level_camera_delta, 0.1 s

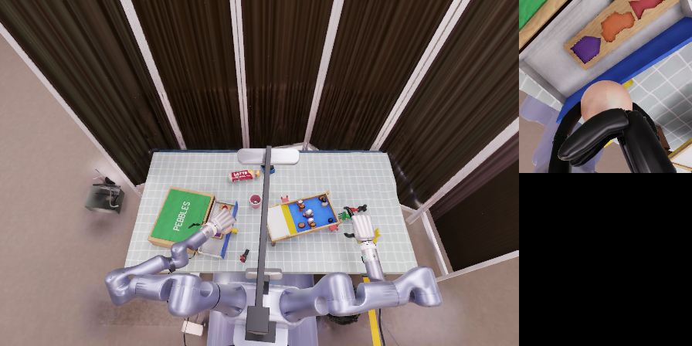R 363 1123 423, -63 66 41, -6 -56 83, 101, tips -39 70 134, -47 157 135, -43 80 79, -55 82 65, -70 76 55. L -167 1219 438, 13 98 -15, 76 0 65, 52, tips 29 87 121, 51 126 140, 44 69 83, 55 73 67, 70 70 57. Camera 1348, -1 86 51, 100 1 0

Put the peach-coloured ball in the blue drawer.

L473502476500500500485t500500500i500500500
